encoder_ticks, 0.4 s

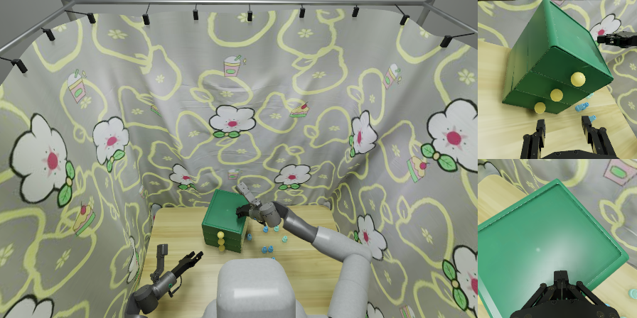R joints 66 33 -72 -99 94 48 -33, 524 18 257, 54 45 -71, 64 -77 0, 0. L joints 45 31 -22 -127 -69 34 -18, 340 206 203, 74 -58 -32, -27 -71 66, 50. Camera -81 47 1257, 68 -3 -73, -3 -100 1
2802,2429,1226,925,3120,2596,1676,0,2555,2400,1801,604,1260,2432,1842,50

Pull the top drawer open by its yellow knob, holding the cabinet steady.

2820,2432,1203,925,3132,2579,1677,0,2391,2396,1883,693,1085,2552,1928,50
